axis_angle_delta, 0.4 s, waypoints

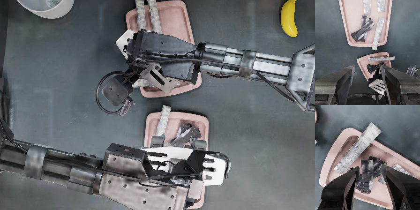R 123 29 34, 1 0 -100, 70 71 1, 35. L -44 -27 181, 27 -2 -96, 8 100 1, 46. Camera -8 -11 854, 5 3 -100, 2 -100 -3

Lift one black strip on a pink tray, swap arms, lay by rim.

right position: -0.1 -0.4 -0.6; rotation: -0.98 0.19 -0.02 0.8; gripper: 3.4
left gripper: 4.6
